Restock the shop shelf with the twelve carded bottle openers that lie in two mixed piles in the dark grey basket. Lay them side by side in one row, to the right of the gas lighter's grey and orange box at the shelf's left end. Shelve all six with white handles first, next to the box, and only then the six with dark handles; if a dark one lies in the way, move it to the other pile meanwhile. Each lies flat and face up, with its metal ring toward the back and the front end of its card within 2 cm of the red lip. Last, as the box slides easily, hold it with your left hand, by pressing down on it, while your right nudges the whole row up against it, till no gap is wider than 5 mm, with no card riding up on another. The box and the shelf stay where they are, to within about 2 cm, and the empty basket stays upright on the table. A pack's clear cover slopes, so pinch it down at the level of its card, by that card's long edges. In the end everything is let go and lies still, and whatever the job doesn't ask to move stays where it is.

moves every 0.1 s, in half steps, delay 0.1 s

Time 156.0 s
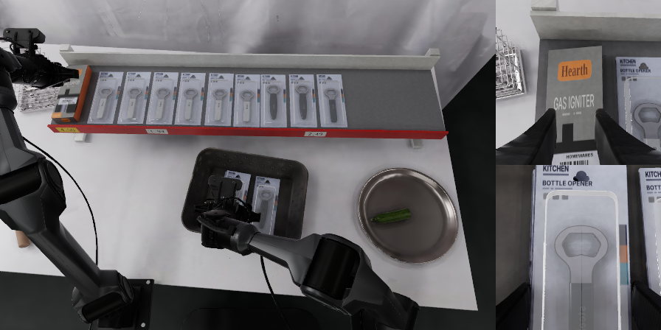C566 R486715315508589546599499483068 L381667387503584554600498496027

R502498500500500498494
R502500500500500498494
R502472498502500500494
R500444496504500500504
R498402498512500501500
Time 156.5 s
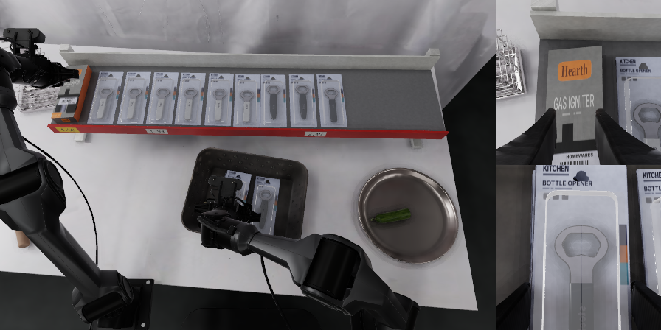C566 R487714315509588546599499483068 L381667387503584554600498496027

R492372499520498502500
R486352501531496506500
R488346503541492505500
R505350510543494505500
R521354514542496503500
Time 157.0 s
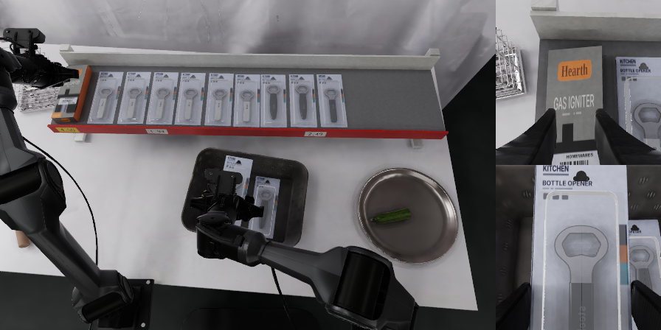C566 R488690315509579560599500485068 L381667387503584554600498496027

R554376526536496501500
R585398535530498498500
R593436537518498499500
R587462535508496499500
R577478530502492500500
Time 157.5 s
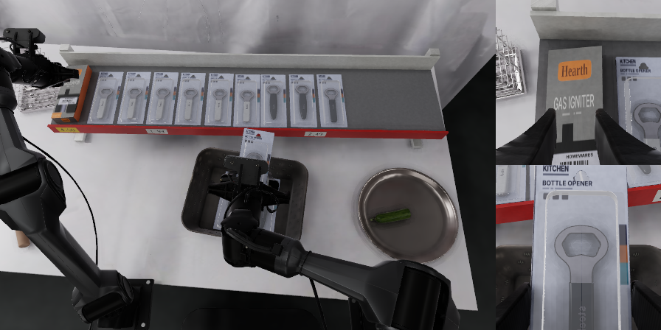C566 R502669321510566575599502485068 L381667387503584554600498496027

R542486521500492502500
R542490519496492502500
R550494522490492503500
R566498525484492501500
R543498517488492503500
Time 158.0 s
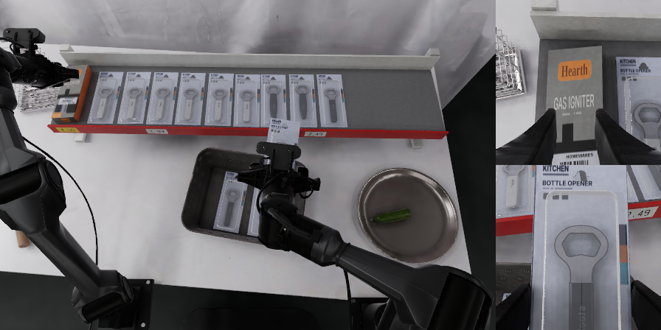C566 R515668325510567573599501486068 L381667387503584554600498496027

R543498515486492503500
R552498518480492504500
R564498525476490504500
R541494517484492505500
R538488519487490507500
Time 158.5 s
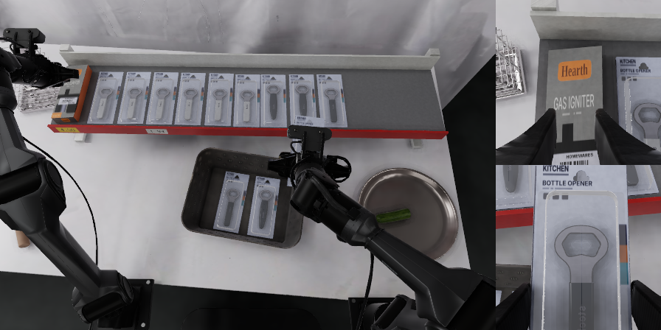C566 R532670330510579561599497488068 L381667387503584554600498496027

R544484525485492509500
R559484533483490507500
R536482525489492507500
R538484525492492505500
R548490528492494505500
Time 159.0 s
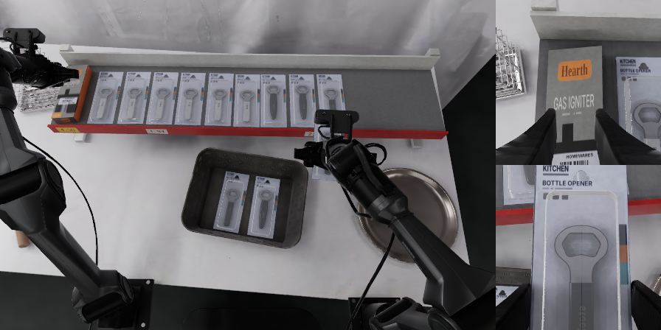C566 R544670333507587550600497491068 L381667387503584554600498496027

R565492533492494505500
R544490527496494504500
R542492529500494504500
R551492536502494504500
R564494543502494504500
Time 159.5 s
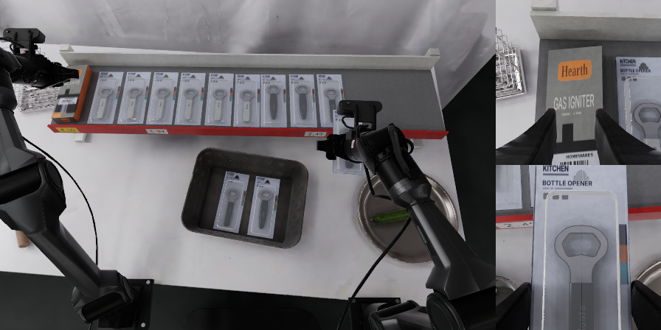C566 R557671337505590543600498492068 L381667387503584554600498496027

R541488539506494504500
R536492547508494503500
R541496559510494505500
R547500564510494505500
R534496553510494503500
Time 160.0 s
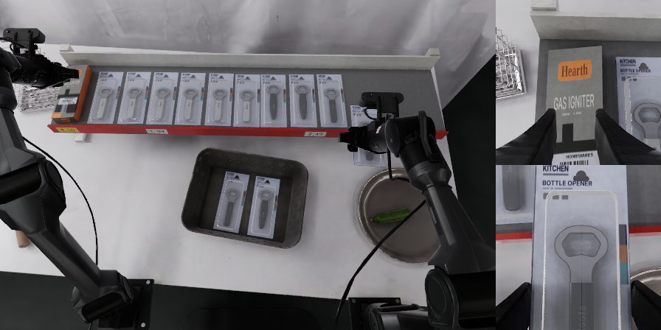C566 R569674343504591541600498494068 L381667387503584554600498496027

R516498553510496503500
R506500554510496503500
R502500554510498503500
R502498550512498501500
R499494544512498501500
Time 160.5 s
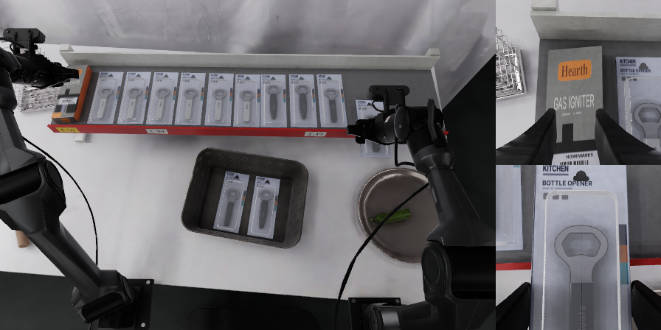C566 R574678350502592540600499496068 L381667387503584554600498496027

R499492540512498501500
R499490538510498503500
R499490538510498503500
R499488538512498503500
R499488536512498501500
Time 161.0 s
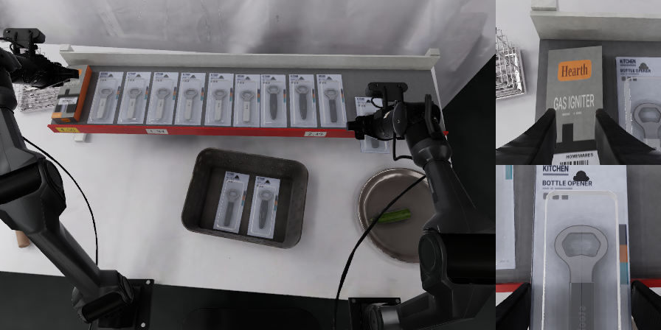C566 R575681353502592540600499497068 L381667387503584554600498496027

R498486530512500501500
R496482526510500501500
R496480522510500503500
R496480522510500503500
R496482520510500501500
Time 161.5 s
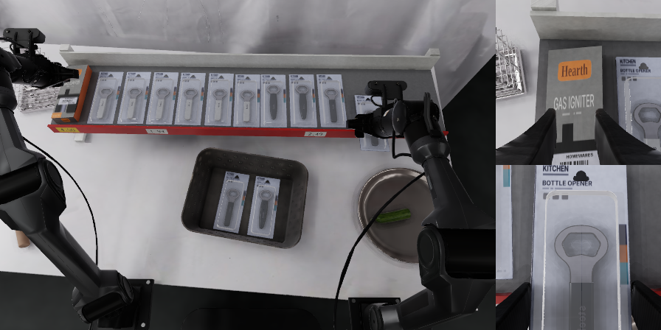C566 R575682355502591541600499497068 L381667387503584554600498496027

R496482520510500501500
R495484516508500501500
R495490512506500502500
R494496506
R496498502
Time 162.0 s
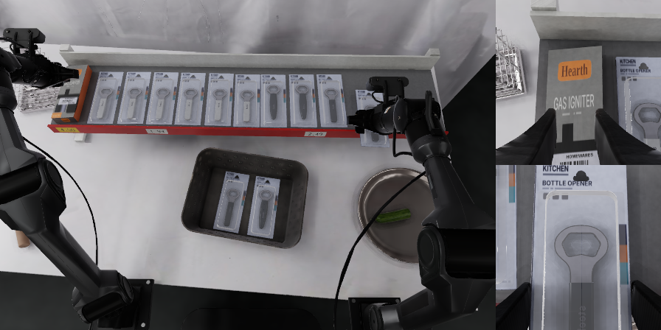C566 R575679357502590544600500497068 L381667387503584554600498496027

hold
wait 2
R492500529500496500500
R487500559502492500500
R487500561502492500500
R488510551500494500500
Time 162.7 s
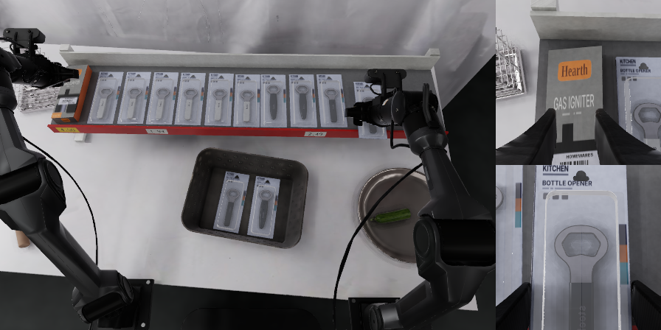C566 R574679364501588547600500498068 L381667387503584554600498496027

R492516547
R493522537
R494526527
R497526512
R499522508
